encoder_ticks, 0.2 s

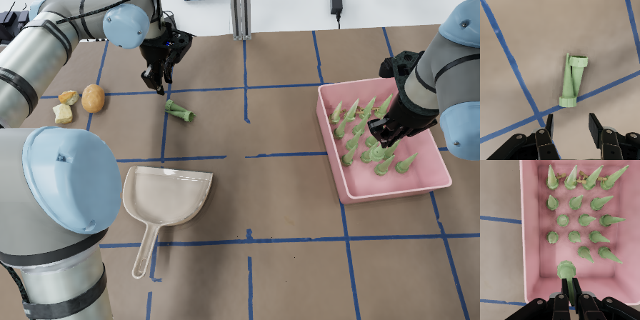R joints 82 -89 112 -112 -91 -14, 484 -309 195, 0 -1 -100, 10 -99 1, 10. L joints -93 -137 -58 -84 94 107, 741 223 93, -16 6 -99, -92 35 17, 48. Camera 177 -14 797, 42 3 -91, -2 -100 -5
2982,1031,3318,770,1014,1885,10,992,490,1387,1093,3121,3268,48

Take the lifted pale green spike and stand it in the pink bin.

2982,1036,3323,760,1015,1885,0,992,489,1379,1101,3120,3269,48
